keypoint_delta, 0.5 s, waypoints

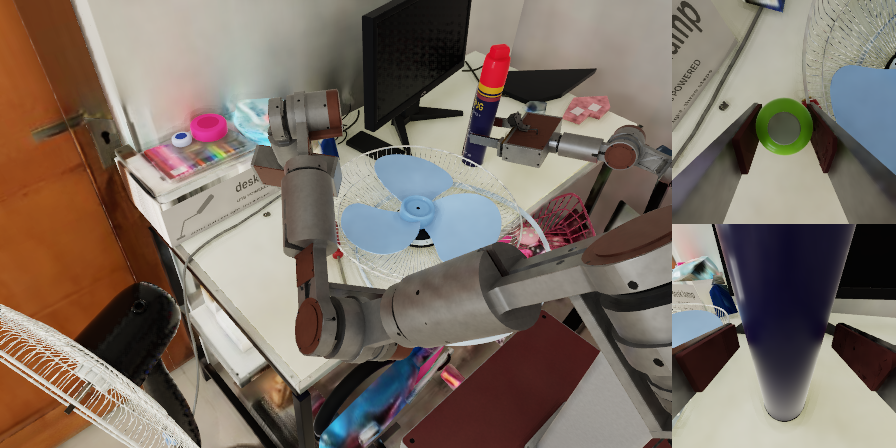R 345 722 1023, -82 17 54, 55 1 84, 80. L -60 720 789, 10 91 41, 97 0 -24, 35. Camera 816, 0 71 70, 100 0 0

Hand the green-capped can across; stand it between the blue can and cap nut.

R537468438498501495502502503 L518405509473501504541501491
